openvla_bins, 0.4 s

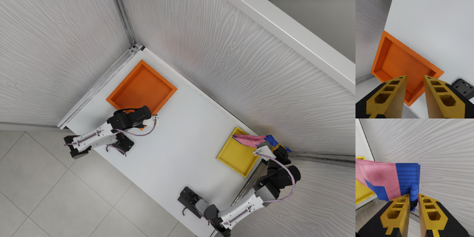R 458 129 890, 40 -69 61, 46 -42 -78, 12. L -171 -13 1051, 28 -14 95, -12 98 18, 29. Camera 1254, 0 -10 -100

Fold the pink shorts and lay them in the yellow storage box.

128 128 129 128 128 128 0 128 128 128 128 128 128 81
